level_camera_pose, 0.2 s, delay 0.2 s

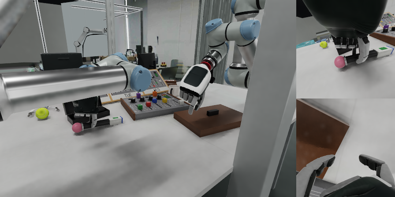R 210 277 684, -10 99 9, -65 0 -76, 48, tips 29 100 208, 31 161 208, 11 102 144, -14 105 142, -31 108 141. L -281 369 717, -2 100 -1, -52 0 85, 29, tips -30 97 212, -32 141 212, -14 98 148, 10 103 143, 26 109 141. Camera 398, 0 31 95, 100 0 0
R552569421490599509435500424048t500500500i500500500m500500500r500500500l500500500 L430592429498600499448500585029t500500500i500500500m500500500r500500500l500500500

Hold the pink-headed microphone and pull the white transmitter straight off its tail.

R552569421489599509435500424053t500501500 L430586429498600499448500585000i500499500
